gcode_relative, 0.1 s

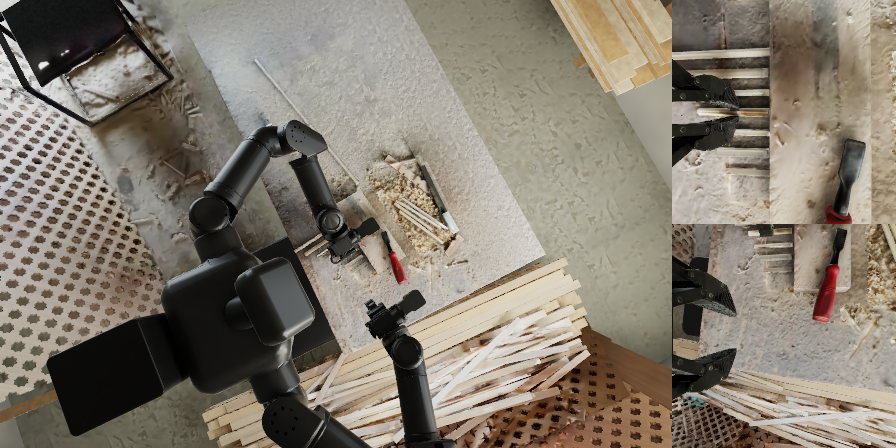R 280 -179 147, -1 0 -100, 13 -99 0, 47. L 276 67 17, 0 0 -100, 14 -99 0, 10. Camera 211 -18 1404, 6 13 -99, 91 -42 0

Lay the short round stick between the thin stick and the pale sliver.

T1 G91 G1 X0.0 Y0.0 Z0.0 A0.0 B0.0 C0.0 S47.4
T2 G91 G1 X0.0 Y0.0 Z0.0 A0.0 B0.0 C0.0 S25.4
